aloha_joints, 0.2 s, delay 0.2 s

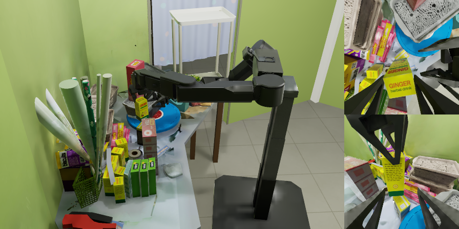R joints -35 16 32 -76 -34 17 19, 595 -33 215, 72 68 -16, 69 -73 0, 67. L joints 87 -4 -93 33 89 -26 -72, 641 21 270, 13 -19 -97, -82 -57 0, 59. Camera 230 1564 1254, 12 -82 -56, -99 -15 0
[1.524, -0.063, -1.625, 0.576, 1.560, -0.459, -1.264, 0.59, -0.615, 0.286, 0.561, -1.321, -0.586, 0.302, 0.335, 0.67]

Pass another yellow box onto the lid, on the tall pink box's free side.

[1.545, -0.031, -1.654, 0.546, 1.566, -0.486, -1.259, 0.52, -0.632, 0.277, 0.574, -1.296, -0.593, 0.326, 0.337, 0.68]
